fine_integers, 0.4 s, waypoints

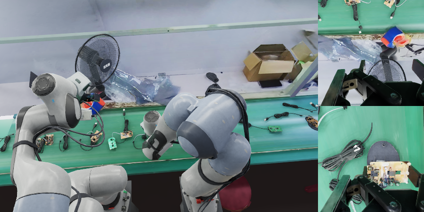R 255 -17 37, 0 -3 -100, -98 18 0, 75. L 352 288 404, 47 1 -88, 1 100 1, 88. Camera -194 -30 1113, 56 -2 -82, -7 -100 -3
25534,-1705,3677,19949,-24052,308,7522,35239,28778,40408,110,26473,114,8800

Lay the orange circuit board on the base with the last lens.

25973,-1524,1874,19959,-24151,-3,3528,35239,28778,40409,110,26472,114,8800
